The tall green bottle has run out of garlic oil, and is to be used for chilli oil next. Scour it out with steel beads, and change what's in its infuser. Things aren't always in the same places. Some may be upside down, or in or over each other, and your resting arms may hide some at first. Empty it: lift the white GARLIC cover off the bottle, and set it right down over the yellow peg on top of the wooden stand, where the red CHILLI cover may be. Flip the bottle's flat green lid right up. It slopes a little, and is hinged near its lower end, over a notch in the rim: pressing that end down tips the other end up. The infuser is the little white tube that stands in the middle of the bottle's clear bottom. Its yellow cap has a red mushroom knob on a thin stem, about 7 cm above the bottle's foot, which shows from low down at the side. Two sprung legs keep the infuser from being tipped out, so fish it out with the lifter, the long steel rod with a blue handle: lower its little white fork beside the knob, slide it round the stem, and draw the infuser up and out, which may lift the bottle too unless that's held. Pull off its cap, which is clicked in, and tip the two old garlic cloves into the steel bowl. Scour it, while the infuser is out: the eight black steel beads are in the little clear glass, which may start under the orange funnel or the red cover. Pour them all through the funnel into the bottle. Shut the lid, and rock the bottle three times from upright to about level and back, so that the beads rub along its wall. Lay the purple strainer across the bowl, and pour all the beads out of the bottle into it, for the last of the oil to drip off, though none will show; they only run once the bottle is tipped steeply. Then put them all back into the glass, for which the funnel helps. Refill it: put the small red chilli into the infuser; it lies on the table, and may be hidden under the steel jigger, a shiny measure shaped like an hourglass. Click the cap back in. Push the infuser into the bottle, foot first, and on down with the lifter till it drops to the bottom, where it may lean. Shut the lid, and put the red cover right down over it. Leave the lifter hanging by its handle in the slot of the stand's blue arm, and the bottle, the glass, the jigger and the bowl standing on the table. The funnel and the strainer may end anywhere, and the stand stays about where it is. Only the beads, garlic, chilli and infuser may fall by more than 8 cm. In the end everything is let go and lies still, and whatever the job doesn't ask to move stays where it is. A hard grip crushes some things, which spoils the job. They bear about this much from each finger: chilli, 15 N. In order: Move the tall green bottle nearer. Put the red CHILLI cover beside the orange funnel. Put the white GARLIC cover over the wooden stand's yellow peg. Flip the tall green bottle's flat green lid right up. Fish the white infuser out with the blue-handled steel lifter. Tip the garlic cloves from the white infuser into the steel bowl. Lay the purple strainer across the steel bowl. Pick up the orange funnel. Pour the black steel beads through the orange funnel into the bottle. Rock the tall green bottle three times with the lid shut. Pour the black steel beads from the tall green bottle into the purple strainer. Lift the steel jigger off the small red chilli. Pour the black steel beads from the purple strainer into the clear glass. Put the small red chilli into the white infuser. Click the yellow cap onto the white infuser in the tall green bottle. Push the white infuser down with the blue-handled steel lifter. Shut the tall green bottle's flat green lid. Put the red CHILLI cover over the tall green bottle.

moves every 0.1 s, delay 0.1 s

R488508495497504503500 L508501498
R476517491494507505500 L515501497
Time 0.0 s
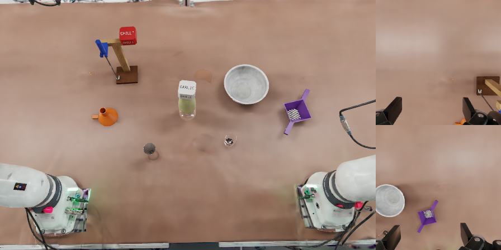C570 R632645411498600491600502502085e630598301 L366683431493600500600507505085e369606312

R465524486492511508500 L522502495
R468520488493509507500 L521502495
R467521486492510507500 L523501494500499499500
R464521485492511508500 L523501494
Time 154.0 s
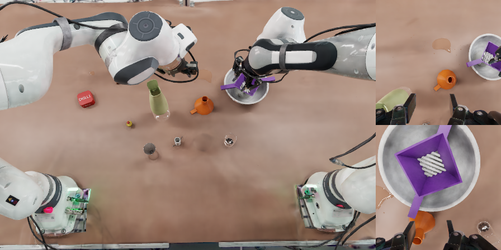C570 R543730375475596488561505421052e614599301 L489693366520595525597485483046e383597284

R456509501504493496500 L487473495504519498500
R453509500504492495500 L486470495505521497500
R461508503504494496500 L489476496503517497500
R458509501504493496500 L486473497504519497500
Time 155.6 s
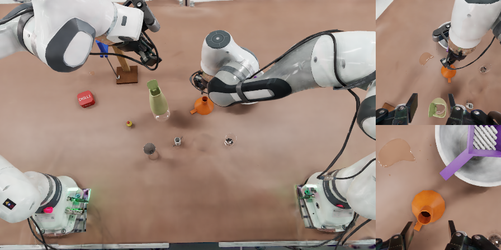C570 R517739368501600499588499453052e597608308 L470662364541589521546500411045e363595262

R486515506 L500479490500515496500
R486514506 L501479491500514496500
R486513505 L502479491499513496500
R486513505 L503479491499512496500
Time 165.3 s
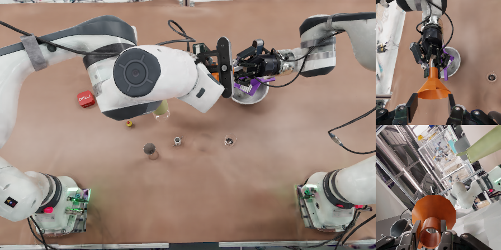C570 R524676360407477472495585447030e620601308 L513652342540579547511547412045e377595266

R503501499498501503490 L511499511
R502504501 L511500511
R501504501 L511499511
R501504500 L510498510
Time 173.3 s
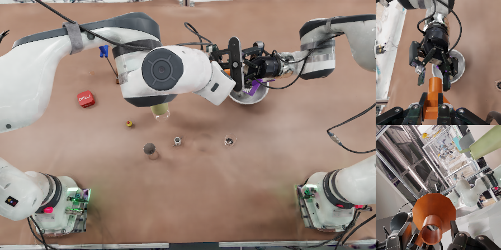C570 R525677360407475473493584445058e620602311 L521663351541578548512547413016e385597279

R507538521 L502499501
R506535520
R505540518501497499500
R504542514502493497500
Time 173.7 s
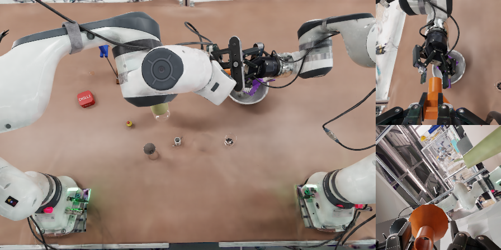C570 R528686365407476473495582443058e619606318 L521663351541578548512547413016e385597279

R503535511503493497500 L501502501
R501529504503489494500 L501502501
R500524495502485490500 L501502501
R499520489502481487500 L492503500502505506490
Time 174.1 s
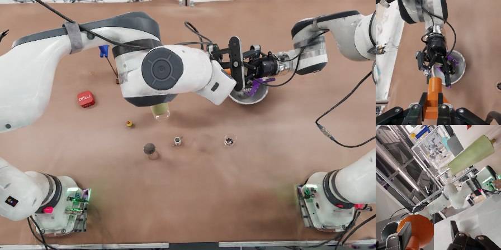C570 R529697366409482463506583444058e618612326 L521663351541578548512547413016e385597279

R497518488502480484500 L484505499506511511490
R494518487503479483504 L475506498509516515490
R493520486504479482500 L469505497510517516490
R492521485505479482505 L462504496512518517490
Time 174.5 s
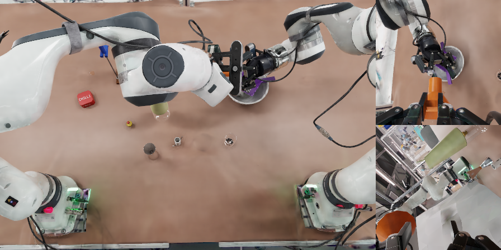C570 R531701362417497444531581450062e616613328 L519665351539580546494552415016e384597278

R493523485505479483500 L457503495513517517490
R493523485506479484500 L455503493513517517490
R494523486507479484500 L454503492513517517490
R494523487508479484500 L454504493513518518490
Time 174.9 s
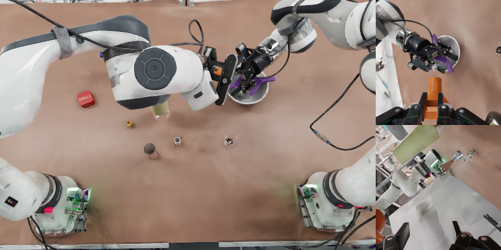C570 R531706357433514427554576464063e612615328 L511666350535581547469558424016e381596274

R494522487509479485500 L454504493513518518490
R494522487510479485500 L454505494513518518490
R494521487510479486500 L454505494513517517490
R494521487511479487506 L454505494513517517490
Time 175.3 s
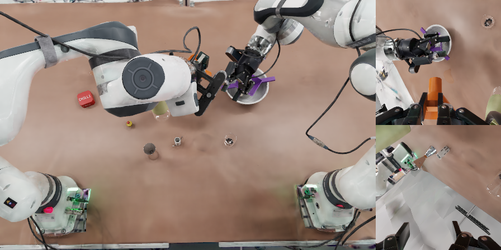C570 R532712352454530416572568485063e607616328 L502667349530581550445558440016e376595268

R493521487512479487506 L454505494513518517490
R493521487513479488506 L454505494513518517490
R493521486513479489500 L454504495514518517490
R492520485514479490500 L454504495514518517490
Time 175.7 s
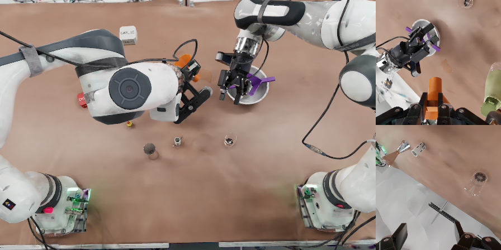C570 R533718348478545413581558510069e602618327 L493669348527581552426552458016e371595262

R493520485514479491500 L455504496515518517490
R493520485515479492500 L455503497515519518490
R493519485515479492500 L455503497515519517490
R493519485515479493500 L456503497515519517490
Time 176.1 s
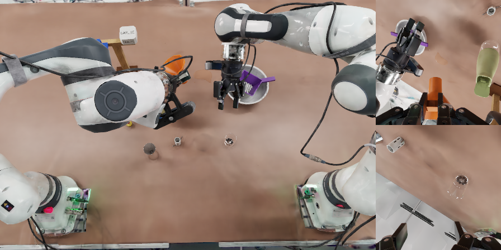C570 R533724344502559419581547536069e596618323 L484670346524580555411541479016e365596257

R494518484516479494500 L456503497515519517490
R494517484516479496500 L456503497516520517490
R495516483516479496500 L457503496516520517490
R497515481517479497500 L458504496515520516490
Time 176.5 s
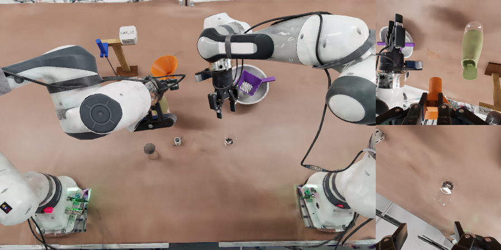C570 R533730341523570432573534559069e591618319 L475672345521578560403525501016e358597253

R499514479517478498500 L458504496515520516490
R501513477518478500500 L459508496515520515490
R502512476518478500500 L460512495515520515490
R503512476518478501500 L468522495511515511490
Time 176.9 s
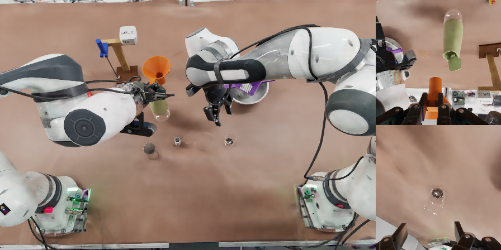C570 R531736338538579452558520579069e588616313 L466674345520574564403507522016e352599249

R505512476517478502500 L476529496508510506490
R507516476517478503500 L484528497506506503490
R510518476515480503500 L488523499504503501490
R510514479511485503500 L490514501504501500490
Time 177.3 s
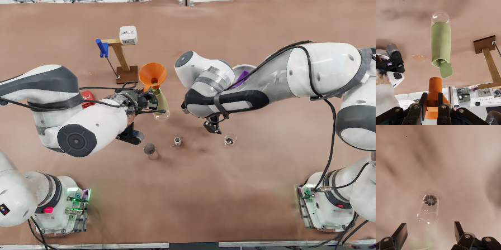C570 R531741334545586476539505592069e588612306 L462681343521573565405500531016e349600247

R512513482507491502500 L493507502504500499490
R512511487504495502500 L494504501504500499490
R512510491502497502500 L495503501504500499490
R510508491501498502500 L495503501504500499490
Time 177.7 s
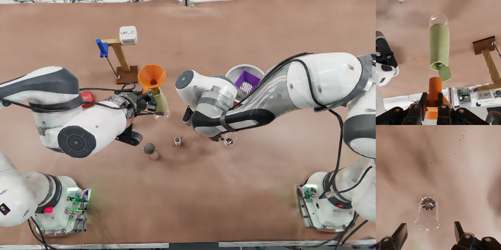C570 R534746331546587483533501594069e588611303 L462682343521573565405500532016e350600246

R509507492 L495503501503500498490
R507505492 L495503500503499499490
R507505493 L495501500
R507506493 L496498499
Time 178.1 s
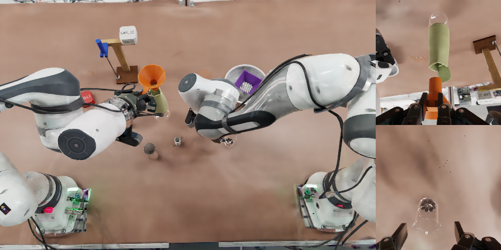C570 R535748331546587483533501594069e588611303 L461684344521572566405500531016e350600246

R508507493 L497496499
R507505493 L498496500
R505503494 L498497500
R504501494 Le496500503
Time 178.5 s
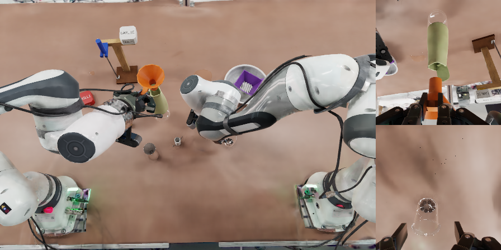C570 R537750330546587483533501594069e588611303 L460683344522571567405500531016e350601245

R503500495
R503500495
R503500495
R503499495
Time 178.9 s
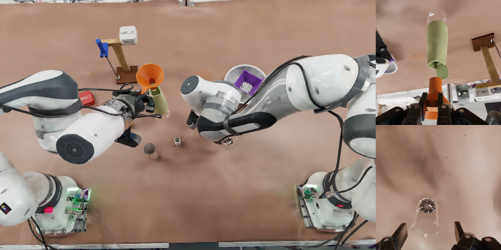C570 R537751330545588484533501595069e588611303 L460683344522570568405500531016e349601244

R502498495 L501502499
R501497496 L501502499
R500497497 L501502500
R499498498 L501502500
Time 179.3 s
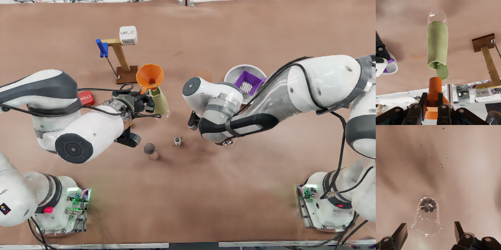C570 R537750329545588484532501595069e589610302 L460683343522570568405500531016e349601245

L501502501
L501502501
L502501501
L502501501
L502501501
L502501501
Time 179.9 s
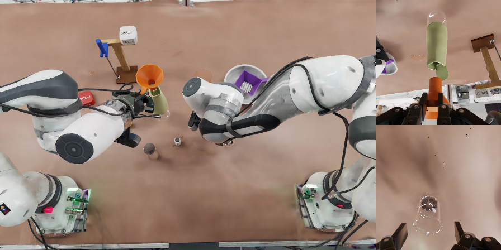C570 R537750329544588485532501595069e589609302 L460683343522571568405499531016e349601245

L502500501
L502499501
L502498501
L502498501
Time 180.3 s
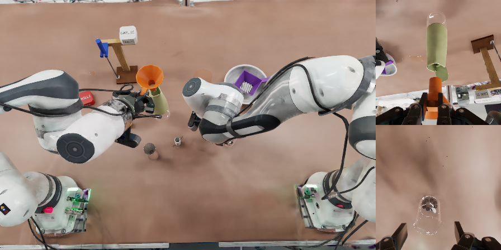C570 R537750329544588485532501595069e589609302 L460684343521571567405499531016e349600245

L502498501
hold
hold
hold
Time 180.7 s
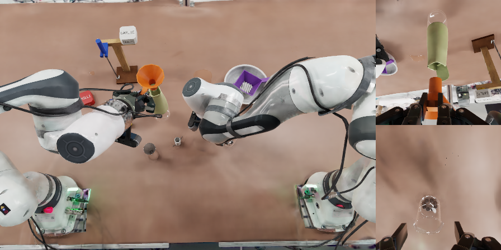C570 R537750329545588485532501595069e589610302 L460683344522571567405500531016e349600246

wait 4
R499507496 L499505501
R499514492 L499510502
R500515491 L499510502
R504517492 L499512502
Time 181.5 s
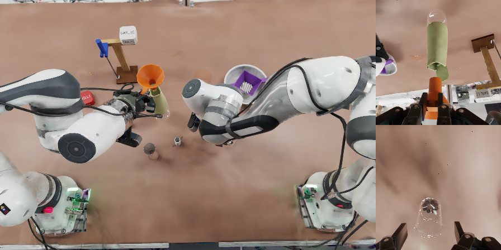C570 R537752327544588485532501595069e588611302 L460684344521571568405499530016e350600246

R507516494 L500512501499501499490
R509514496 L500511500
R510511496 L500511500
R510508497 L499510499
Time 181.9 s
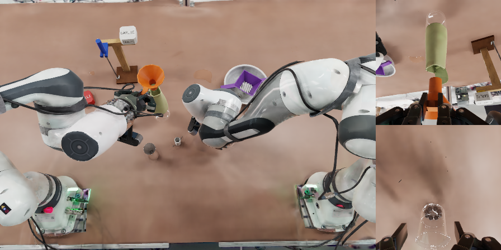C570 R538757326545588484532501595069e586612303 L460687345521571567405499530016e352599247

R509507497 L499511498
R509507497 L499512498
R509506497 L499512497
R508505497 L498512497
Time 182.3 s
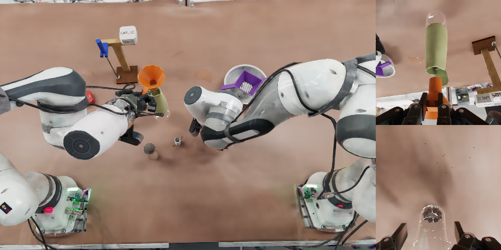C570 R539759326545588484531501595069e586613304 L460689346521571567405499530016e353599248

R507502498 L498511497
R505501498 L498508497
R505500498 L498506496
R505500498 L498505496
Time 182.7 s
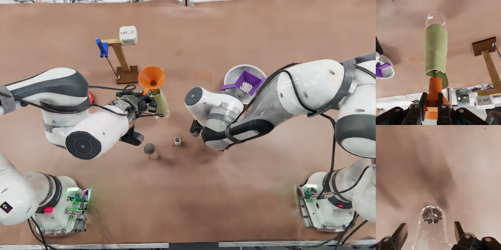C570 R539760326545588484532501595069e585613304 L460690346521571567405499530016e355598248

R505499498 L498504496
R504499499 L498504496
R502498500 L498504496
R501497500 L498502498
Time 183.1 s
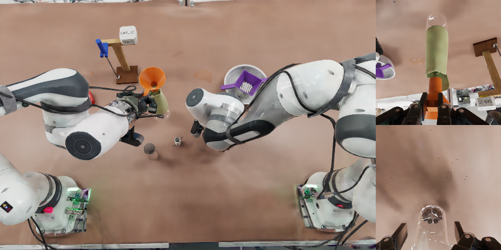C570 R540761325545588484532501595069e585613304 L461691346522571567405500531016e355598248

R501496500 L498499499
R501496500 L498497500
R501497500 L498496500
R501498500 L498496500
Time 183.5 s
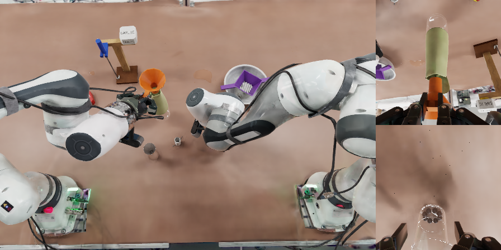C570 R540760325545588485532500595069e586613304 L460692345522572566405500531016e355599248

L498496500
L498497500
L498498500
L498499499
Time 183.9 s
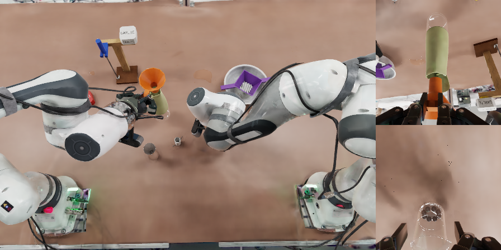C570 R541760326545588485532500595069e586612303 L460691345522571567405500531016e355599247

hold
hold
hold
hold
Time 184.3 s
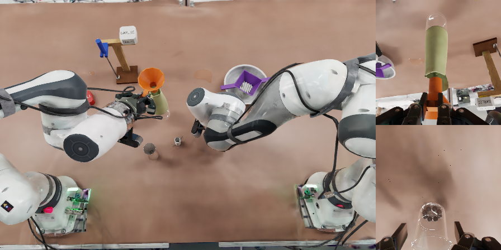C570 R541760325545588484532501595069e586612303 L460691345522571567405500531016e355599246

hold
L501502500
L502504500
L502507500
L502510500
L503512500
L504514501
L504512501
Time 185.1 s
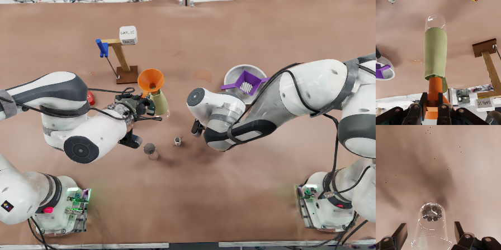C570 R541760325545588485532501595069e586612303 L459693345522570568405499531016e355599246

L505513501
L506514501
L506515501
L506514501
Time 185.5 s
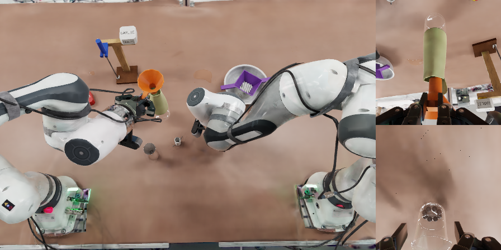C570 R541760325545588485532501595069e586612303 L459694345522569569405499531016e356599245

L506514501
L505513500
L505513500
L505513500
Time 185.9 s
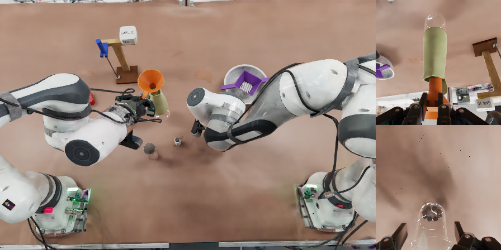C570 R541760325545588485532501595069e586612303 L459694345522569569405500531016e357599246

L505513500
L505512500
L504507501
L504497503
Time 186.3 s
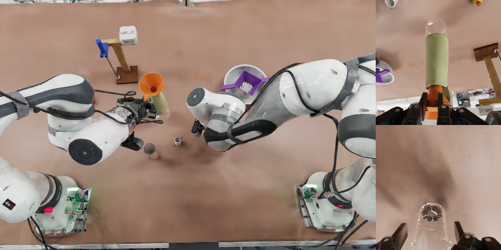C570 R541760325545588484532501595069e586612303 L460699344521572566405500531016e359598248

L504490504
L502488503503501498490
L500491502
L498494501e494501498
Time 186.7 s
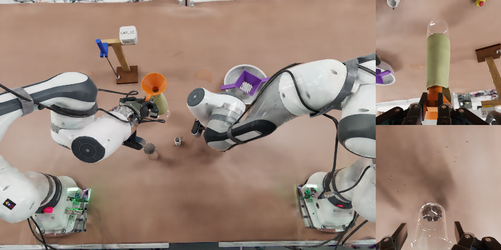C570 R541760325545588484532501595069e586612304 L461698345522572566405500532016e360597249

L497495500e494501498
L497495499
L497496499
L497496499
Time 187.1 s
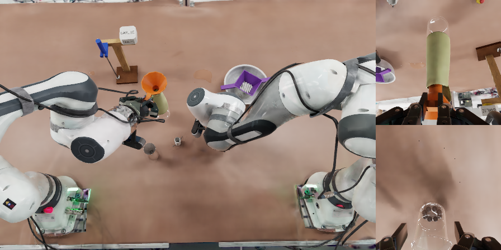C570 R541760325545588484532501595069e586612304 L461697346523571567405501532016e360598249

L497498498
L497500498
L497502498
L497503498
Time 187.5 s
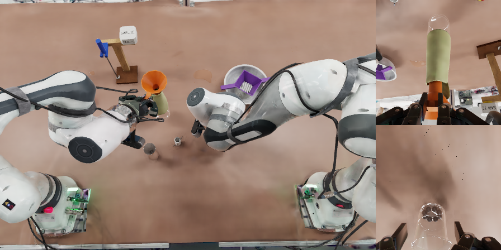C570 R541760325545588484532501595069e586612304 L461696345524570567405501532016e359598249

L497503499
L498502500
hold
hold
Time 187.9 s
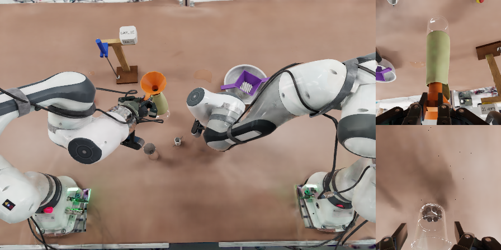C570 R540760325545588484532501595069e586612304 L461697345523570567405501532016e359598249

hold
R500499500501499500460
R500499500501499500460
R500499500500500500460
R500499499500500500460
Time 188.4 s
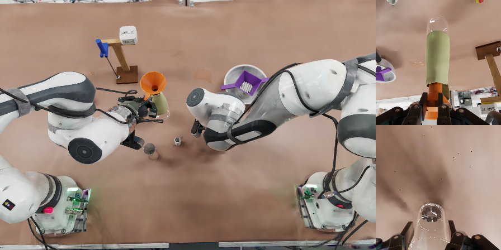C570 R540760326545588485531500595047e586612304 L460697345523570567405501532016e359598249

R500500499500500500460
R500500499500500500460
R500500499500500500460
hold
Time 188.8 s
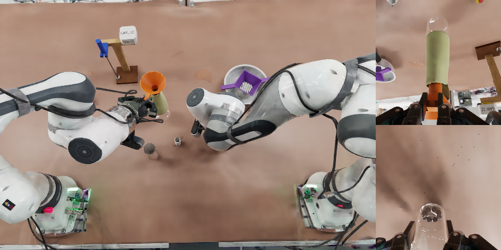C570 R540760326545588485531500595046e587611303 L460697345523570567405501532016e359598249

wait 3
R500476500
R500453500
R500430500500499501490
R500414499500499503490
R497411498499494510490
R495414498497490516490
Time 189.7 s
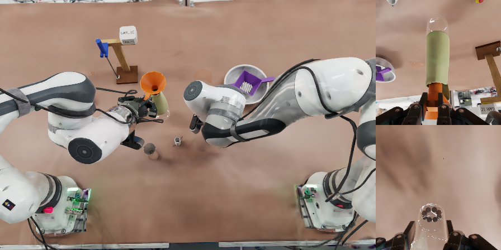C570 R538741327544589488529499596046e595605297 L460697345523570567405501532016e359598249

R490421499496487520490
R488427500496486521490
R480432503496485521490
R472435505496485522490
